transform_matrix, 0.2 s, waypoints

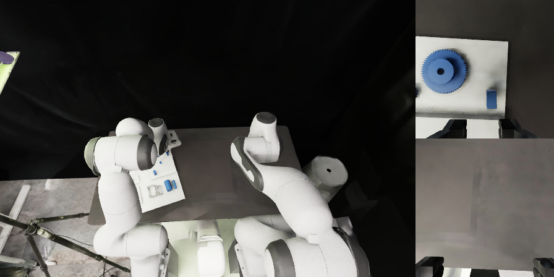R 331 -251 311, 1 -1 -100, 2 -100 1, 78. L 528 196 74, 3 0 -100, 33 -94 1, 28. Camera -178 -7 1208, 57 -4 -82, -6 -100 1
right matrix: 1.000 0.019 0.009 0.331 0.019 -1.000 -0.006 -0.251 0.009 0.006 -1.000 0.311; gripper: 0.078
left matrix: 0.942 0.334 0.027 0.528 0.334 -0.943 -0.004 0.196 0.024 0.013 -1.000 0.074; gripper: 0.028

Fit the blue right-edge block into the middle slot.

left matrix: 0.939 0.344 -0.004 0.545 0.344 -0.939 0.005 0.189 -0.002 -0.006 -1.000 0.052
